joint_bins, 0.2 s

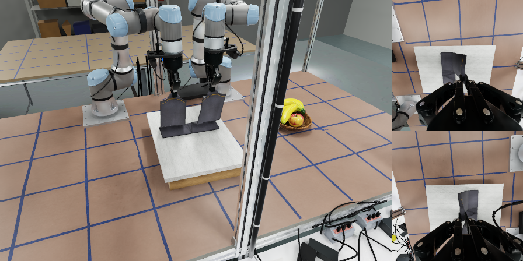R joints 106 -78 80 -92 -91 110, 522 -82 328, -1 0 -100, -100 5 1, 12. L joints -106 -104 -78 -89 90 -103, 531 81 329, 0 0 -100, 100 -5 0, 9. Camera 1498 -334 815, -78 28 -55, 34 94 0

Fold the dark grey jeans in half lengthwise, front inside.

127 131 128 125 128 127 1 129 124 129 131 128 129 0
